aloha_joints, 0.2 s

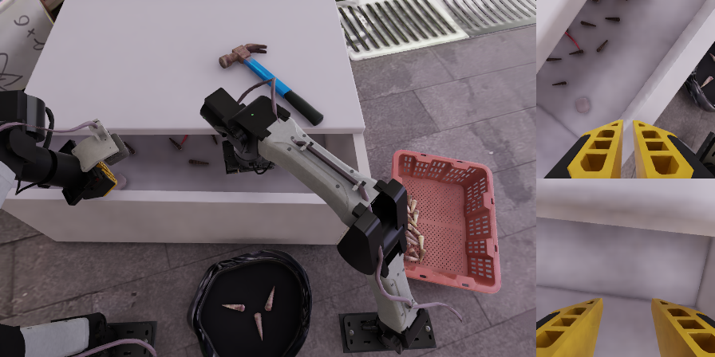R joints 44 128 125 -76 11 37, 363 0 270, 26 -1 -97, 11 -99 4, 46. L joints 7 84 78 -72 25 60, 295 277 331, 24 -39 -89, -82 -57 3, 8. Camera 13 12 926, 43 -8 -90, -4 -100 7
[0.116, 1.461, 1.356, -1.260, 0.434, 1.041, 0.08, 0.764, 2.242, 2.175, -1.324, 0.191, 0.637, 0.49]

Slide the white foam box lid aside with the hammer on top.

[0.073, 1.541, 1.402, -1.158, 0.357, 0.787, 0.09, 0.767, 2.156, 2.092, -1.359, 0.099, 0.550, 0.50]
